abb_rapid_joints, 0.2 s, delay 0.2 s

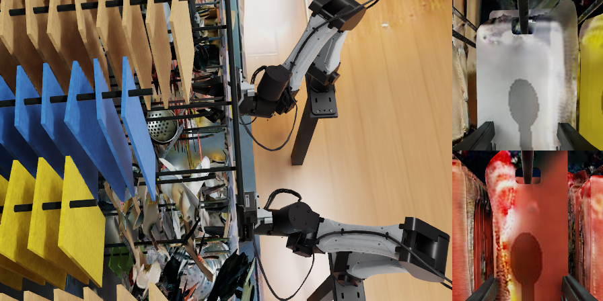R joints 45 88 45 72 41 -20, 366 -73 781, 93 0 37, 0 -100 1, 43. L joints -19 63 30 55 -17 7, 352 212 783, 93 -1 36, -1 -100 0, 43. Camera 327 534 1895, -2 -39 -92, -100 6 0
T_ROB_R: MoveAbsJ [45.0,88.0,45.0,72.0,41.0,-20.4], vmax, fine, tool0;
T_ROB_R: g_MoveTo 43.4;
T_ROB_L: MoveAbsJ [-18.6,63.1,30.1,55.1,-16.9,7.1], vmax, fine, tool0;
T_ROB_L: g_MoveTo 43.4;

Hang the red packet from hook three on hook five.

T_ROB_R: MoveAbsJ [45.0,88.0,45.0,72.0,40.6,-20.1], vmax, fine, tool0;
T_ROB_R: g_MoveTo 61.9;
T_ROB_L: MoveAbsJ [-18.4,63.0,30.3,54.7,-16.7,7.0], vmax, fine, tool0;
T_ROB_L: g_MoveTo 61.7;
